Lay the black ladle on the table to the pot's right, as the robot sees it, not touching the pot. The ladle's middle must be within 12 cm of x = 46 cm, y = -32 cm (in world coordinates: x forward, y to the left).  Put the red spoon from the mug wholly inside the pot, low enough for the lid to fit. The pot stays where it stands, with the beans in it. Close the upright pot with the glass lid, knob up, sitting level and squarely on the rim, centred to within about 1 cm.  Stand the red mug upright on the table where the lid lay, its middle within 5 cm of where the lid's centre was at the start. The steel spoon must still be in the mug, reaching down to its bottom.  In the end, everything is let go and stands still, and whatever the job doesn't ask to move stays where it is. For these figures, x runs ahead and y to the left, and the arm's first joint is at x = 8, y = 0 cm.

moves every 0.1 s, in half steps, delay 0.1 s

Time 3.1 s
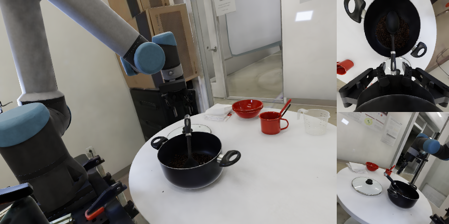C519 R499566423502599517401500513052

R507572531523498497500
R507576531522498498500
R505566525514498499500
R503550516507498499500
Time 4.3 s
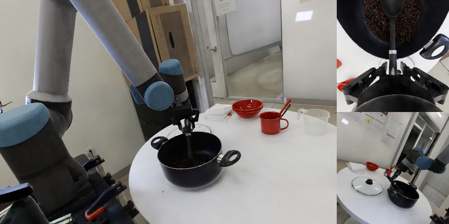C519 R500585430503595531401499512038

R506492501500500497486
R504490499502500499473
R504490499502500499479
R504480502497500500475
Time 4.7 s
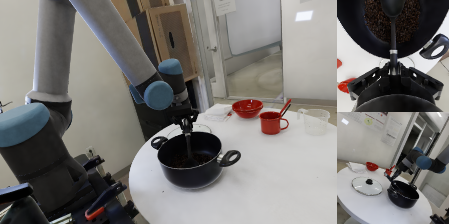C519 R500585430503595531401500512025

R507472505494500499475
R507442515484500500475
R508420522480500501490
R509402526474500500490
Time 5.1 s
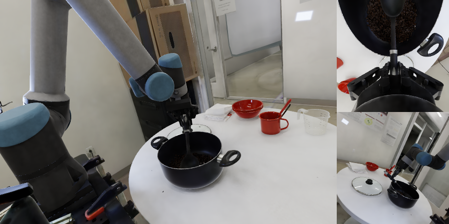C519 R500579431502597525401499512025

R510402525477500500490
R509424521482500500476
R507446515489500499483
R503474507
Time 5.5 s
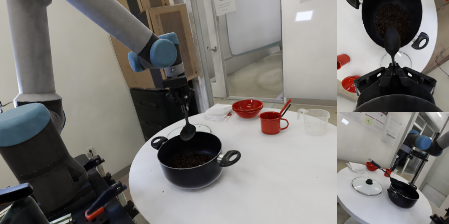C519 R500565435501599512401499512001

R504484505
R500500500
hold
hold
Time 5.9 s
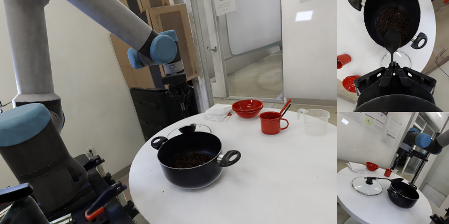C519 R500563435501599510401500512001

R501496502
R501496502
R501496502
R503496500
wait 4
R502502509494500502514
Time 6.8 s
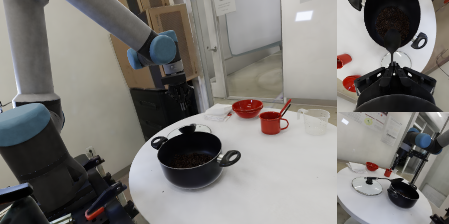C519 R500563435501599510401500512001

R504506517487500503500
R510514544471502506515
R511522561458502506500
R515530585442504508516
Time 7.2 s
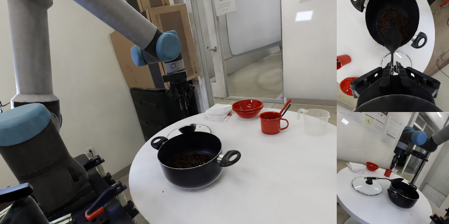C519 R502564440499600499401499512015

R515534591435502509516
R516532590438502509526
R515528578447502507514
R509524555464502506515
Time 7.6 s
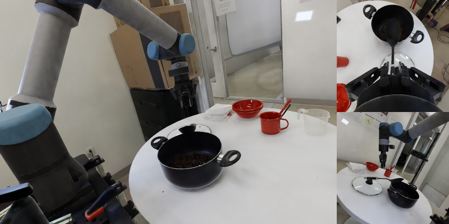C519 R505568456494592462401499514037

R505518537475502505505
R501512514488500502500
R499510506493500501500
R497510497
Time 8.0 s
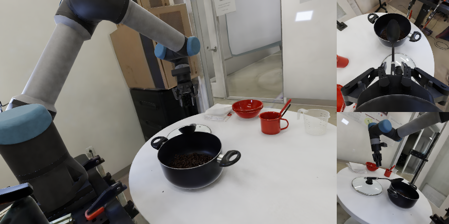C519 R506570462492586449401500515047

R497508500
R497508500
R497508500
R499506498
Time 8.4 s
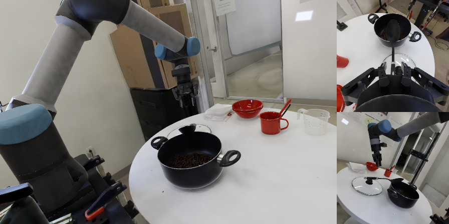C519 R506570462492585449401500515047

R499504498
hold
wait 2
R499512506
R502524512503500500500
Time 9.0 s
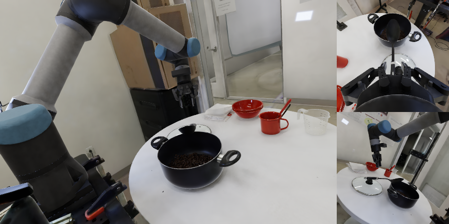C519 R506571462492585448401500515047

R506554526
R510576538
R508594522503500500500
R502596499
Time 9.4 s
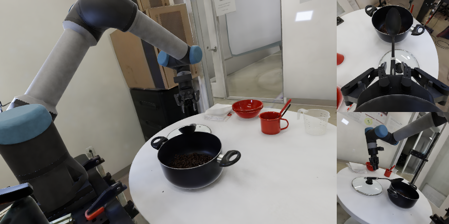C519 R507582466492586449401499515047

R496578480
R497558477
R500538477
R501532479
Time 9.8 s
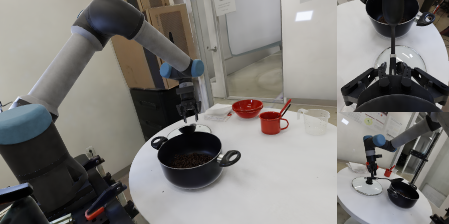C519 R506595464492586450401499515047

R501522486
R501514489
R501506494500500500491
R502502496500500500491
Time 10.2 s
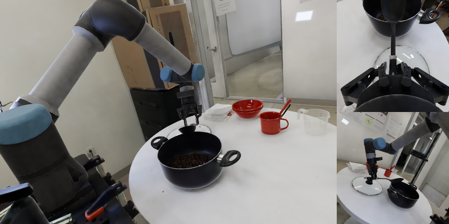C519 R506598462492586450401499515047

R503500497500500500482
R503498500500500500491
R503496500500500500480
R503496500500500500488
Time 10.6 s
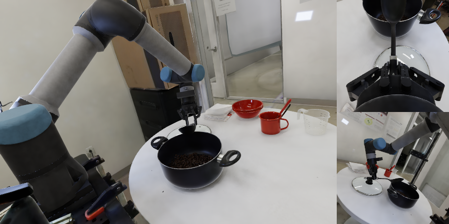C519 R506599462492586450401499515029

R503496500500500500473
R503494503500500500478
R503480503502500499476
R503468503506500498476
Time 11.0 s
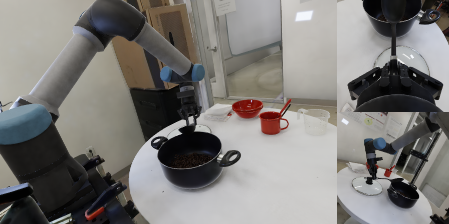C519 R506598462492586450401499515024

R503432503510500497490
R505404503516500497490
R505382503517500496490
R504384502517500496490
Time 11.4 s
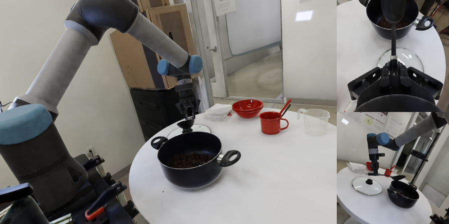C519 R506587462493589455401499514024

R504410502513502497490
R503438500510502500490
R503470500
R503482500
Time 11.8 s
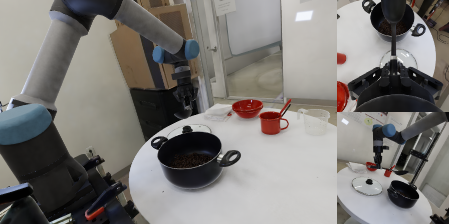C519 R506573462493592462401499515024

R503490500
R503490500
R503490500
R503492500
R503494500
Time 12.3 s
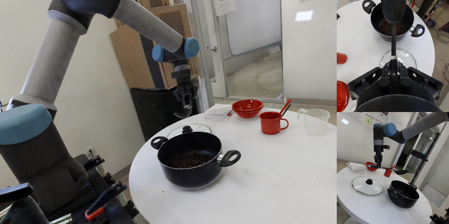C519 R506572462493593463401499515024

hold
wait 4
R500498487500496500490
R501498473500492500490
R502498436501480502490
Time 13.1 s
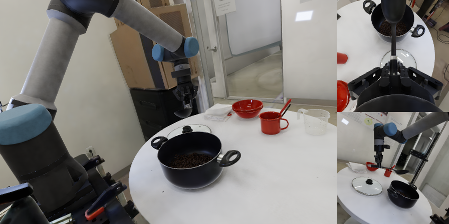C519 R506571461494593463401499514024

R505496408503472500490
R504494375504464502490
R507494363504460502490
R506494356503458503490
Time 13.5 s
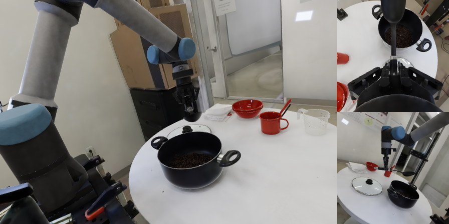C519 R507571444499593464400498496024

R508494354504458502490
R505494354504458502490
R507494353505458503490
R507494353503456503490
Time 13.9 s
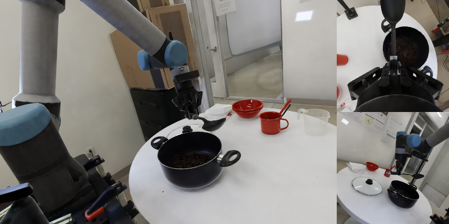C519 R508570417507594468405497470024

R506494356503458503490
R505494354503456503490
R505494354504458505490
R505496354504458505490
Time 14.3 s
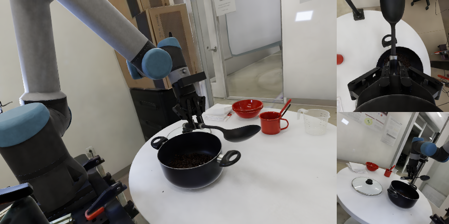C519 R509568391513595473417496445024

R504496355505458503490
R505508357505454503490
R505518357505450503490
R504548368505446503490
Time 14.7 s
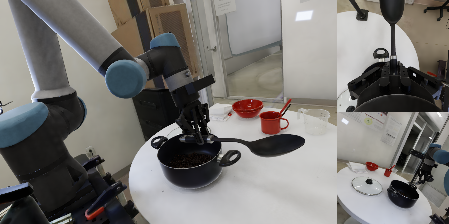C519 R510568365518596480435496424024

R503570377505442503490
R500606405505442506490
R499624426505442506490
R497636461505450506490
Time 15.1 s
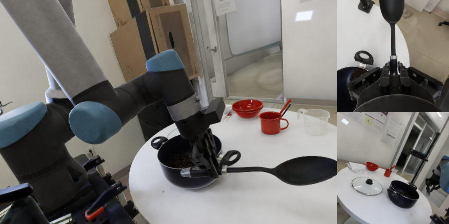C519 R512581344521597490466498406024

R495634478505456503490
R496608495503476503490
R496584498501490502490
R498554501
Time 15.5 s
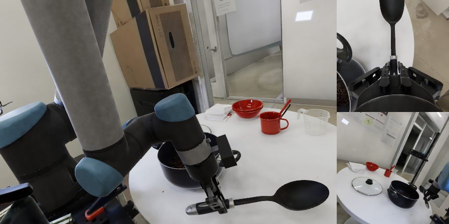C519 R511603339521598497489500401024

R497542503
R498524501
R498518501
R498510501
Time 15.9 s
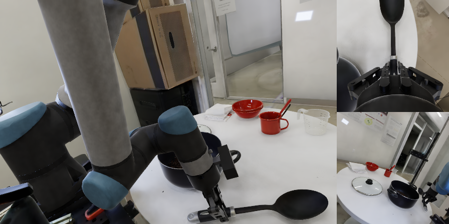C519 R511609340521598497489500401024

R498508501
R498504501
R498504501
hold
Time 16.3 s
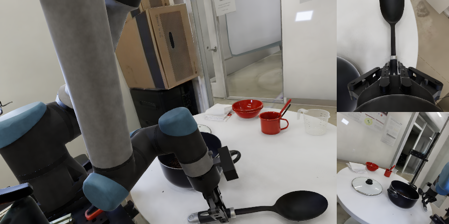C519 R511610340521598498489500401024

hold
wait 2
R500500500500500500514
R500500500500500500510
R500500500500500500523
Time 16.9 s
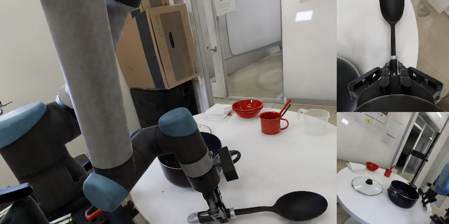C519 R511610340520598498489500401026

R500498500500500500518
R500484500500500500512
R500472500
R504434502500506497500
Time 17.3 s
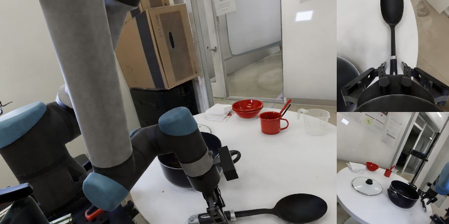C519 R511609340520598498489500401047

R505408503501510494500
R518378516501514492500
R528370529501514492500
R553376555500516490500
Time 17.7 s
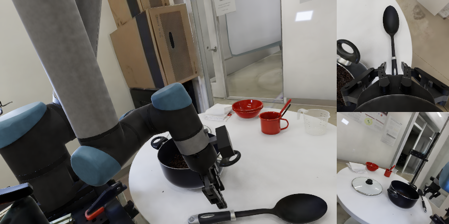C519 R513592341523597497483501402047

R571390571500516490500
R593422592500516490500
R602444600500516490500
R608470608500516490495
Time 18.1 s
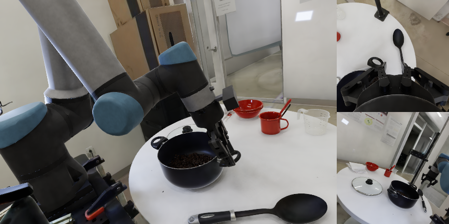C519 R526574354528596494473502404047

R610482609500514490495
R610490609499514493495
R610492609499514493500
R610492609499514493500
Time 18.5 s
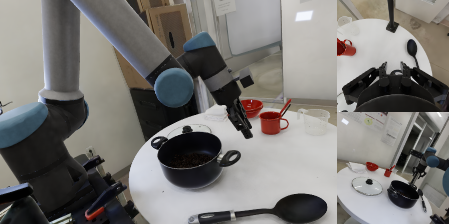C519 R547571374533594491464504407042

R608492611501514492500
R608492611499514493500
R608492611499514493500
R610492609499512493500
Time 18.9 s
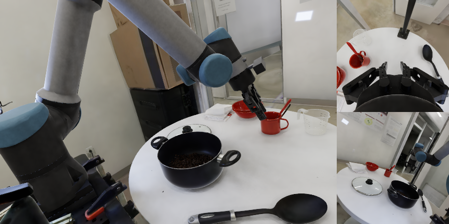C519 R567569394537592488456506410042

R610492609501512492500
R610492609501514492494
R610492609499514493494
R599494600501512494494
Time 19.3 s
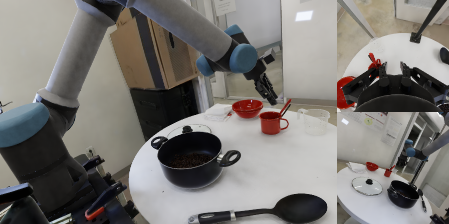C519 R587567414541590485449508414039

R589496590501510494500
R559498563500508497500
R540498542499506498500
R514500517
